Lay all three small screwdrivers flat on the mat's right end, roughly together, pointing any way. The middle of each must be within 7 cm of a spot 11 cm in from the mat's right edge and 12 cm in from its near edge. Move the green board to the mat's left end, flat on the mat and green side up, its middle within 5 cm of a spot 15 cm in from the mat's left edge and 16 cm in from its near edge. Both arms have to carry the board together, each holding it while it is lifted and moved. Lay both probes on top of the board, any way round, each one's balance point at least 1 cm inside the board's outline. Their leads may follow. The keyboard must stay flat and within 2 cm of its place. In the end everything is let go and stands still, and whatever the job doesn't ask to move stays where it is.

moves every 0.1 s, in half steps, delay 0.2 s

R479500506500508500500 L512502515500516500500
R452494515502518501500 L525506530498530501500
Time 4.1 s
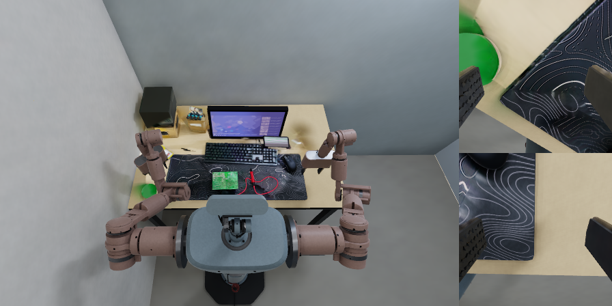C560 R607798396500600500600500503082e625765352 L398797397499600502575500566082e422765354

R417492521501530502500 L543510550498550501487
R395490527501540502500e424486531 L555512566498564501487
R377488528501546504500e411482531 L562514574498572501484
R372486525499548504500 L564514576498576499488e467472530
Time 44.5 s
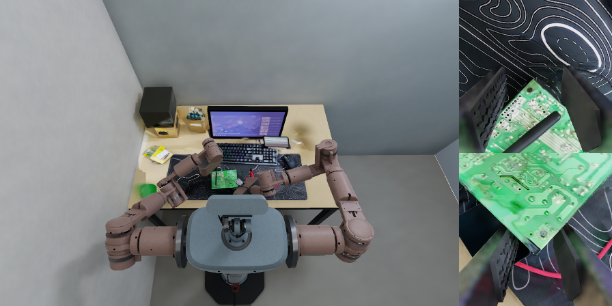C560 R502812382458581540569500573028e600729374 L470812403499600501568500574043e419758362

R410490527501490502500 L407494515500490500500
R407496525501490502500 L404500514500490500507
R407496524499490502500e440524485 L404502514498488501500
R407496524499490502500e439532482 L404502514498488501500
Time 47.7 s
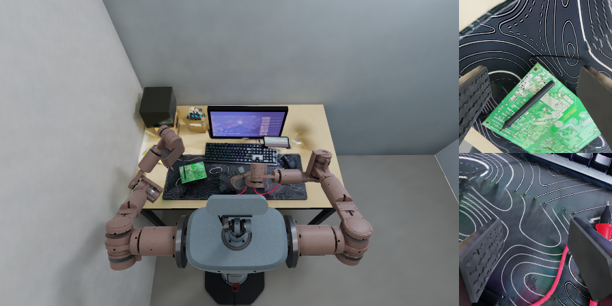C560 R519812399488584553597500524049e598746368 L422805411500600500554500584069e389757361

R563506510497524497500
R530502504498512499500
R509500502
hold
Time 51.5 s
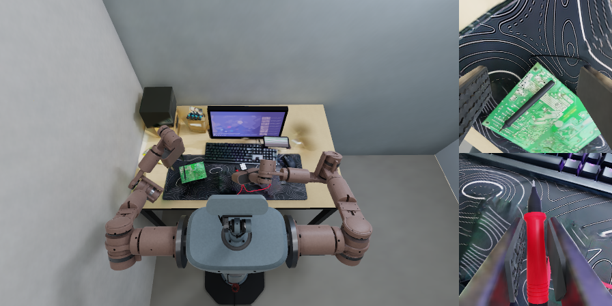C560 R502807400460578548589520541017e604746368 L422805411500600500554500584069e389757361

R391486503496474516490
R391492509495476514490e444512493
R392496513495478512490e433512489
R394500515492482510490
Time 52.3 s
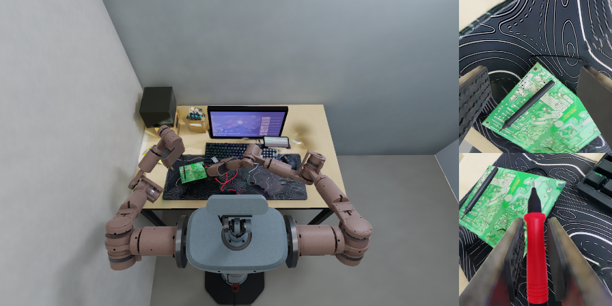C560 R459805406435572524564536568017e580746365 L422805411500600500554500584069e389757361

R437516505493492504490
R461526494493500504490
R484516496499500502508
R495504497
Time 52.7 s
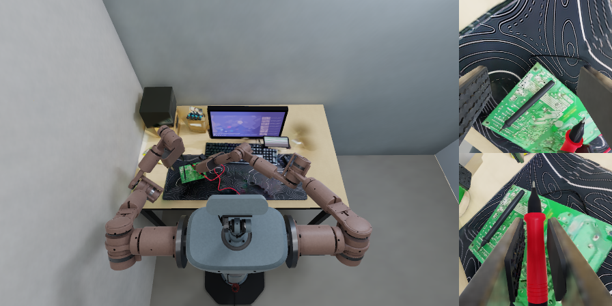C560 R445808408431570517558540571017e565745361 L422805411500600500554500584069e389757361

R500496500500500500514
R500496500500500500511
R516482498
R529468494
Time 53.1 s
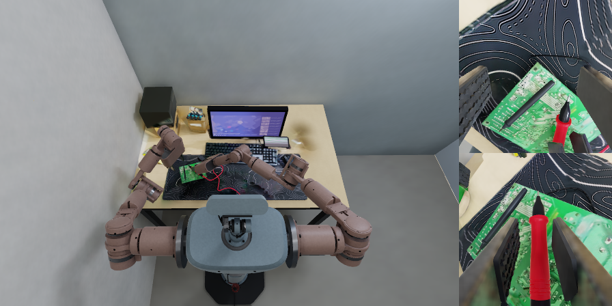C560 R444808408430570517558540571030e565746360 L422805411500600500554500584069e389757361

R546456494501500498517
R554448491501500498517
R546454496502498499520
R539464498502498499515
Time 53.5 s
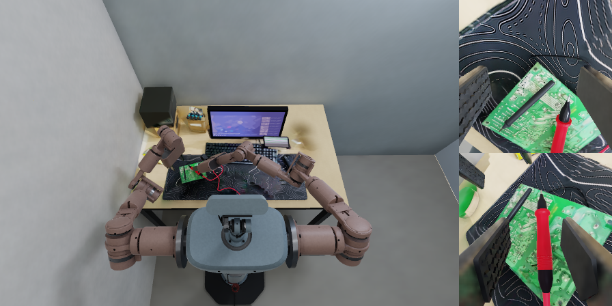C560 R451799405430570517558542570046e573745364 L422805411500600500554500584069e389757361

R521482500500500500505
R506494500
hold
hold
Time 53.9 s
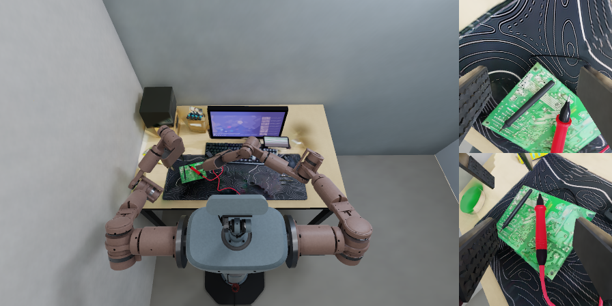C560 R456794405430569517558541571060e580744367 L422805411500600500554500584069e389757361

hold
hold
hold
hold
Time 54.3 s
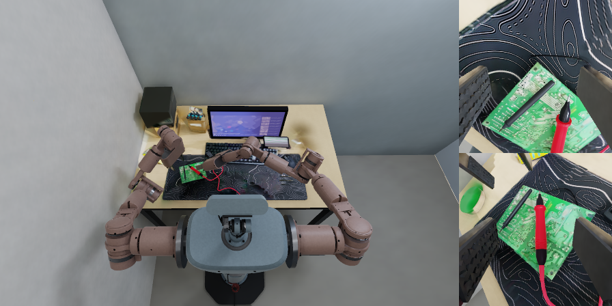C560 R456794405430569517558541571060e580744367 L422805411500600500554500584069e389757361

hold
hold
hold
hold
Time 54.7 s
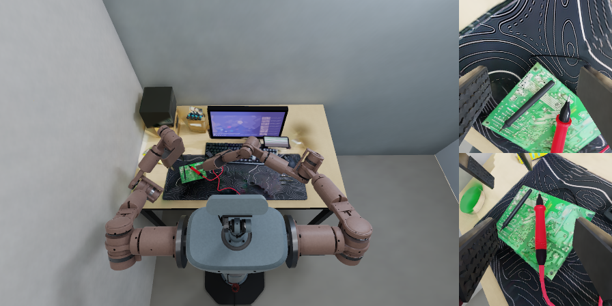C560 R456794405430569517558541571060e580744367 L422805411500600500554500584069e389757361

hold
hold
hold
hold
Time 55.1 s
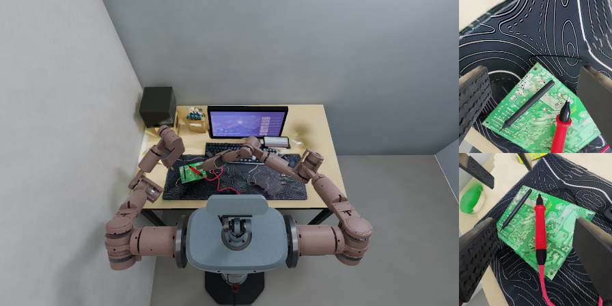C560 R456794405430569517558541571060e580744367 L422805411500600500554500584069e389757361

done
